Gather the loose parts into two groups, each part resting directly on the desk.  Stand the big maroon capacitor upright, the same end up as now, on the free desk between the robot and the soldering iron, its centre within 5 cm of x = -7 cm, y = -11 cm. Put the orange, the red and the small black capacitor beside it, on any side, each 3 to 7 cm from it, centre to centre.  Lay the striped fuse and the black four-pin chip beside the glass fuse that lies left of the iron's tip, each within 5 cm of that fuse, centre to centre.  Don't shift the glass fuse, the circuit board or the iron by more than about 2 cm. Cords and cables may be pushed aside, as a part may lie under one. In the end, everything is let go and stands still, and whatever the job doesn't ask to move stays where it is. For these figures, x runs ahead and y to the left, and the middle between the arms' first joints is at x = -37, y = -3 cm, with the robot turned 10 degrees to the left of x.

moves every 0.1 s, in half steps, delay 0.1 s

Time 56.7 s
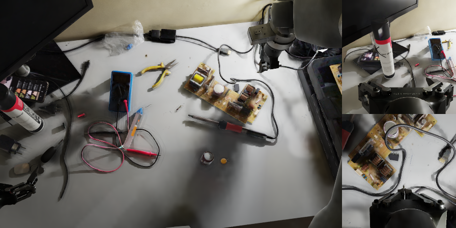C571 R566741369499600500481500598003e576597312 L402708292510558581599504485102e419659144

R504498502
hold
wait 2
R491484489500506500498
R482468477500510500498
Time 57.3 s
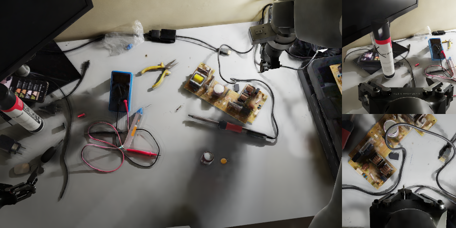C571 R567740369500600500484500599003e577595311 L402708292510558581599504485102e419659144

R463470457500512502498
R452480442500512502498
R451488438498510502498
R450494440498510502498
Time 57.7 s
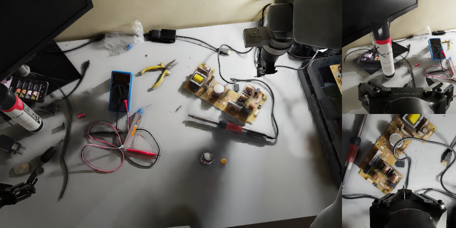C571 R560735360500600500493500600003e578588309 L402708292510558581599504485102e419659144

R450498440500512502498
R447500434498512502498e517488489
R441500437498512502498e513494493
R432502447500512502498
